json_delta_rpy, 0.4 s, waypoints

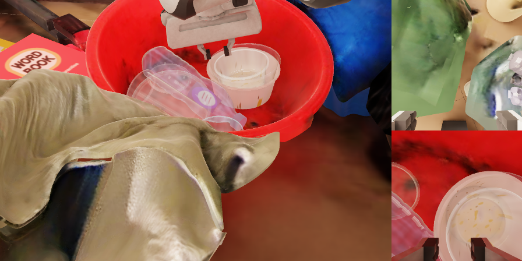R 611 -840 138, -16 -5 -99, -79 -60 16, 31. L 337 454 464, 4 -2 -100, 2 -100 3, 77. Camera 153 -4 781, 38 -63 -68, -85 -53 1

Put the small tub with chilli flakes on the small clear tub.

{"right": {"position": {"x": -42.8, "y": 38.2, "z": 30.8}, "rotation": {"roll": 2.3, "pitch": -4.6, "yaw": 5.0}, "grip": 0.40}, "left": {"position": {"x": 0.0, "y": 0.0, "z": -0.1}, "grip": 1.00}}
